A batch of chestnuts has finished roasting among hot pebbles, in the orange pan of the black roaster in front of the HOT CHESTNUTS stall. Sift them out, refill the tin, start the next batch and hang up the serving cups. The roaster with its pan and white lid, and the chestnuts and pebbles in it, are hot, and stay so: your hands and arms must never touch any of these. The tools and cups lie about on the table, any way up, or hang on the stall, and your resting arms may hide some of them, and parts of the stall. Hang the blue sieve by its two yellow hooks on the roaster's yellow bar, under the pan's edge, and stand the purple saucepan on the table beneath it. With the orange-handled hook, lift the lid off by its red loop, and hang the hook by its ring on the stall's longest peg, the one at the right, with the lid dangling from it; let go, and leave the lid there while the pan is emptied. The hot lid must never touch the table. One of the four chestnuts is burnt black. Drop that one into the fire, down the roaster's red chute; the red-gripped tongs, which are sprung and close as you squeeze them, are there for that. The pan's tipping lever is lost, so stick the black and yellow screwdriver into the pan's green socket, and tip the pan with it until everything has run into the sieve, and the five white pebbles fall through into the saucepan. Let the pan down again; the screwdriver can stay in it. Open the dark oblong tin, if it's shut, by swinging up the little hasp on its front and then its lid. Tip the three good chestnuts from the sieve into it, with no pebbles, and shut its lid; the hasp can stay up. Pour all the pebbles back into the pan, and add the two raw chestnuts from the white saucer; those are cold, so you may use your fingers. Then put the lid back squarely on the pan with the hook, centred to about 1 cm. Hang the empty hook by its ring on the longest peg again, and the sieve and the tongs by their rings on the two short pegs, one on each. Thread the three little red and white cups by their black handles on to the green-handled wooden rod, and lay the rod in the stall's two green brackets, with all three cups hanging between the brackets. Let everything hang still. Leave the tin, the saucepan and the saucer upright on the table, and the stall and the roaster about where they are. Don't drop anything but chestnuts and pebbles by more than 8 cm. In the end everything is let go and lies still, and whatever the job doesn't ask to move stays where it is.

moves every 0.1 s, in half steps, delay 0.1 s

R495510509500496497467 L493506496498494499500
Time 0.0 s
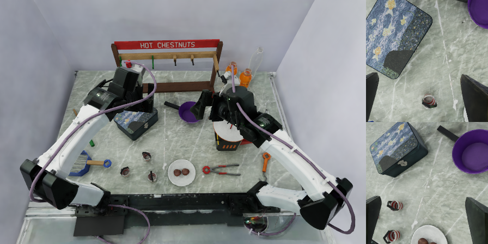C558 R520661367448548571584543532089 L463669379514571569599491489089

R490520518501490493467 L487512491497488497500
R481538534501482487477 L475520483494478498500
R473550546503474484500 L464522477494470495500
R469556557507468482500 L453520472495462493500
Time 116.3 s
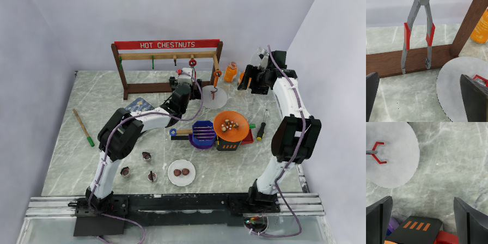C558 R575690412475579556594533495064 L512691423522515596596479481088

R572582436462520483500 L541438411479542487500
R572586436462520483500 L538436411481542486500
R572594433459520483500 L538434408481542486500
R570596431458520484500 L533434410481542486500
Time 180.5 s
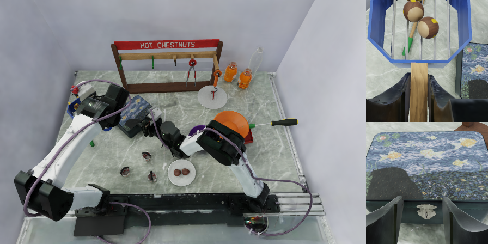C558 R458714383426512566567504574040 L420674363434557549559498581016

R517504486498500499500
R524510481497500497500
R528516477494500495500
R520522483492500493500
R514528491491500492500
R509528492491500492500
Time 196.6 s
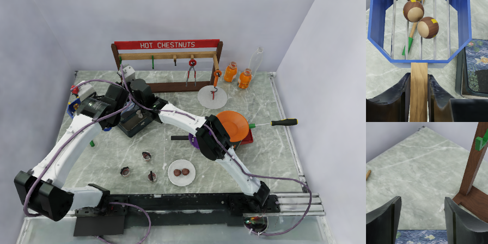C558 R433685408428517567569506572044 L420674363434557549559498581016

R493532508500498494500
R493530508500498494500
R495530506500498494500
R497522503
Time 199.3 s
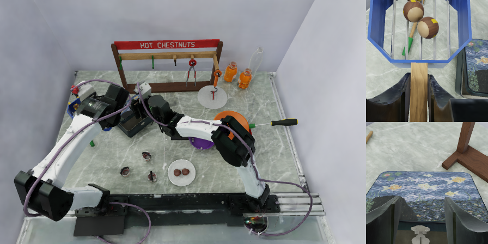C558 R453694389428525565567504574044 L420674363434557549559498581016

R542496455506502511500
R542518457506502508500
R536528462506502508500
R522512474506504508500
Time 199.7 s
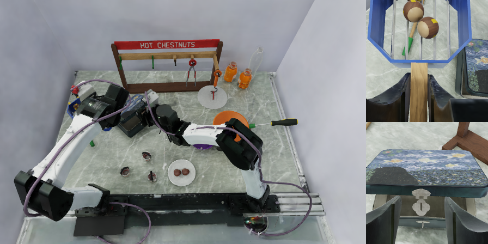C558 R459699384427524564567504574044 L420674363434557549559498581016

R514512483505504510500
R508512491505504510500
R508526491505502507500
R508534491
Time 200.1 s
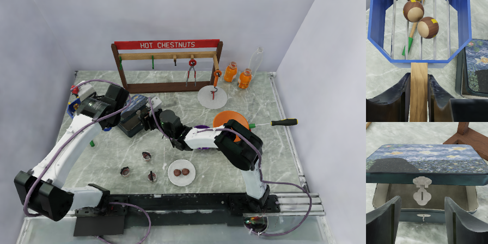C558 R460700382427520565567504574044 L420674363434557549559498581016

R508546491
R508552491
R508550491
R509552489
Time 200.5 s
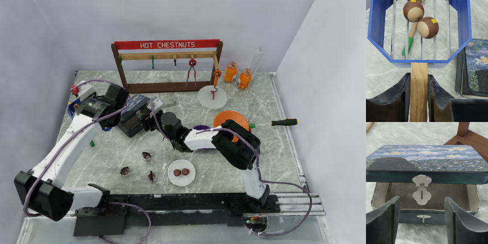C558 R460703382426517566567504574044 L420674363434557549559498581016

R509550489
R509550489
R509548489
R509542489
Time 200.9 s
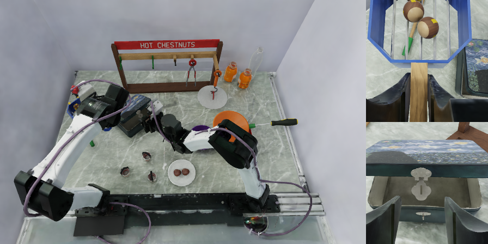C558 R460705382426517566567504574044 L420674363434557549559498581016

R509536489
R509530489
R509530489
R511532488495502496500
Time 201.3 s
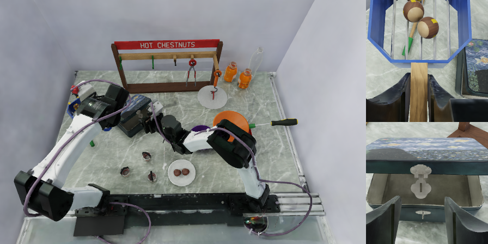C558 R460706382426517566567504574044 L420674363434557549559498581016

R511532488495502496500
R509530489495502496500
R504520495
R503508500
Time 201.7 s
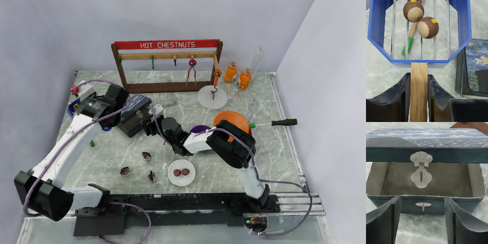C558 R461710381427519566567504574044 L420674363434557549559498581016

hold
R500496500
hold
hold
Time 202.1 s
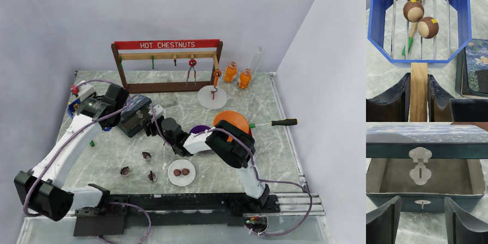C558 R461711381427520566568504573044 L420674363434557549559498581016

hold
R491498511502500501500
R480498520505500504500
R469500529506502505500
R460494540508502507500
R458482543511502509500
R459472544512502511500
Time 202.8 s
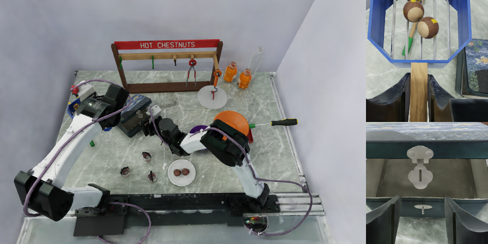C558 R458714384428519566568504573044 L420674363434557549559498581016

R465458541511502509500
R473450537508502507500
R477442533506502505500
R479444530
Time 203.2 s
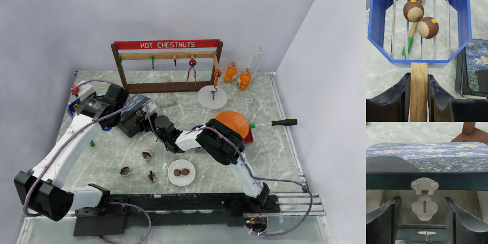C558 R452709388427512567568505573044 L420674363434557549559498581016

R481450531
R480448533
R477444538
R476444540
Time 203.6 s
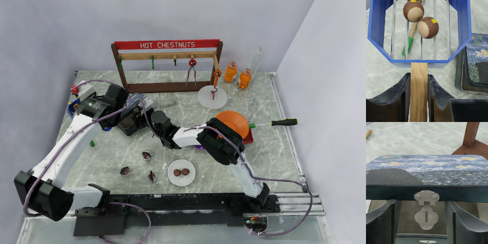C558 R449705390427513567568505573044 L420674363434557549559498581016

R477452541
R476464543
R476476543
R475484544498500493500
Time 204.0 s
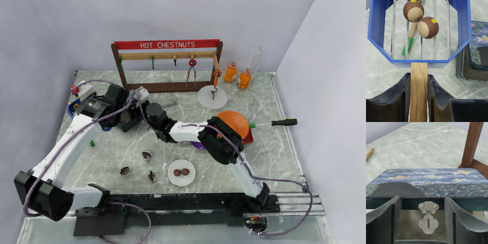C558 R444697394427509568568506573044 L420674363434557549559498581016

R476490543497500492500
R474492541497498492500
R473492540497498492500
R473494540498498493500
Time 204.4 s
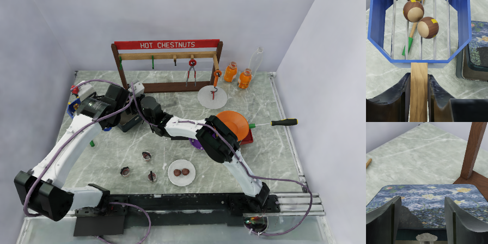C558 R440694400428509568569506572044 L420674363434557549559498581016

R472496542498498493500
R473500540498498493500
R484502531497498492500
R486504528497498492500
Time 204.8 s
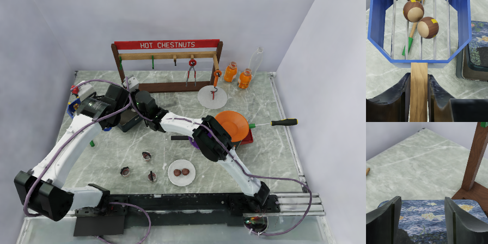C558 R434692405428509569569506572044 L420674363434557549559498581016

R488502526498498493500
R485496529500498494500
R492500525500498494500
R494504522498498493500
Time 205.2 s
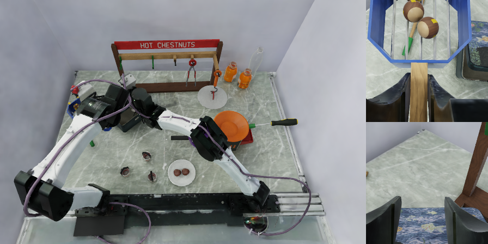C558 R431692408428510569569505572044 L420674363434557549559498581016

R494502522498498493500
R490498523
R492498525
R493500523
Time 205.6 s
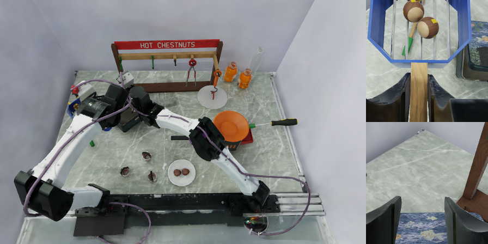C558 R429692409428510569569505572044 L420674363434557549559498581016

R498502517500498494500
R502502515
R506502511
R505498510
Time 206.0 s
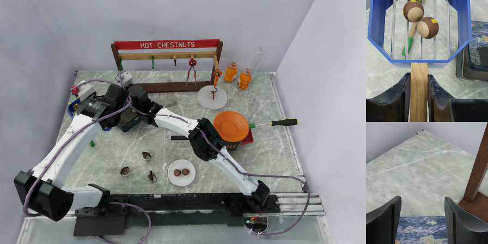C558 R428693411428511569569505572044 L420674363434557549559498581016

R505496510
R505496510
R505496510
R503496508
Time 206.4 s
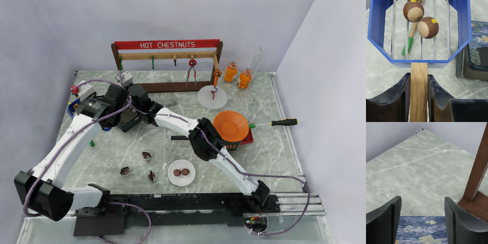C558 R429693411428512568569505572044 L420674363434557549559498581016

hold
hold
R497504497
R497502497
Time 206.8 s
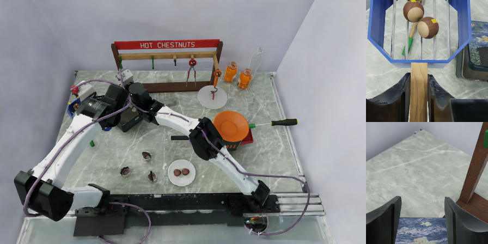C558 R429692413428512568569504572044 L420674363434557549559498581016

hold
R497498497
R498494499
R498494499
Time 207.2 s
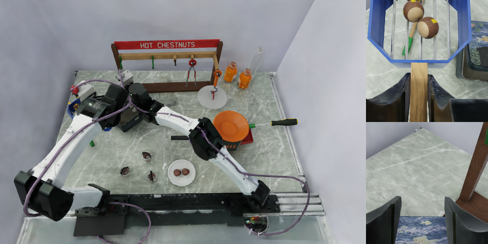C558 R429693413428513568569504572044 L420674363434557549559498581016

R500496500
hold
hold
R513494488
R524488476498500499500
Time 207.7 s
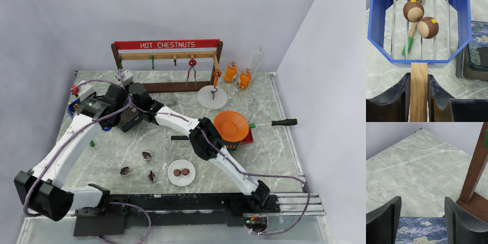C558 R429693413428513568569504572044 L420674363434557549559498581016

R545480457
R558438442500498503500
R542394455508498512500
R539362452513498519500 L506504502503506500490
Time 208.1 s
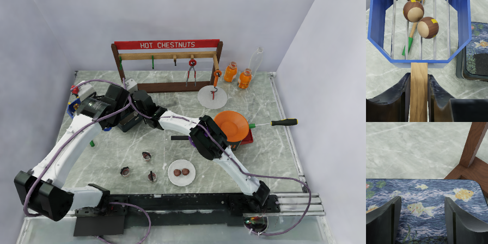C558 R436705407430526567569502572044 L420674363434557549559498581016

R540370448514498520500 L513508503504512498490
R540416448508498512500 L513508503504512498490
R538434448512488505540 L520510504507516495490
R536440452520480499540 L529510509511522491490
